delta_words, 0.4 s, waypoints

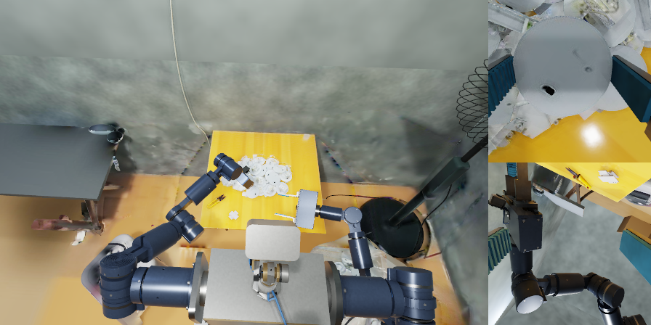R 157 1172 563, -94 19 28, -17 42 -89, 81. L 14 1249 733, 36 91 22, 64 -6 -77, 66. Camera 1312, 0 83 56, 100 0 0

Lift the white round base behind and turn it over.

R right 0 tipaway 0 open 1 L right 15 up 35 near 47 tipnear 8 ccw 1 tipright 18 close 6
